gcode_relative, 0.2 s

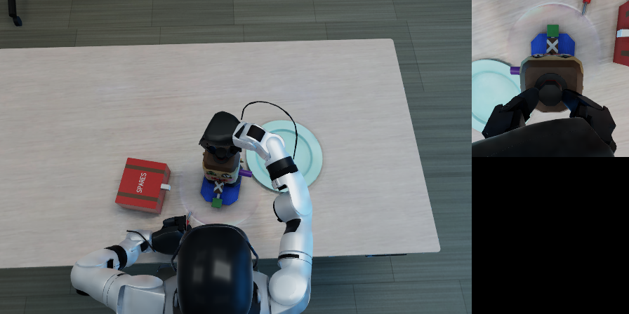R 357 -4 200, -10 -1 -99, 19 98 -3, 27, tips -9 66 130, -11 99 129, -47 40 57. L 196 112 15, 69 -27 -67, -37 -93 0, 16, tips 2 73 121, 2 96 127, 45 46 56. Camera 28 -32 1064, 34 -1 -94, -1 -100 1

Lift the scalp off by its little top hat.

T1 G91 G1 X0.0 Y0.0 Z0.0 A0.0 B0.0 C0.0 S0.0
T2 G91 G1 X-0.1 Y0.4 Z-3.4 A0.0 B0.0 C0.0 S0.0
